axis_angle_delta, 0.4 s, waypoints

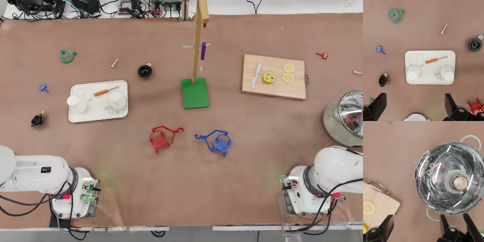R 369 -726 309, -5 1 -100, -91 -40 5, 70. L 526 511 479, -10 4 -99, 9 -100 -5, 84. Camera -92 24 1045, 36 1 -93, 0 -100 -1

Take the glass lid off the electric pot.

right position: -4.5 -3.6 -3.1; rotation: -0.09 -0.17 -0.98 12.0; gripper: 7.0
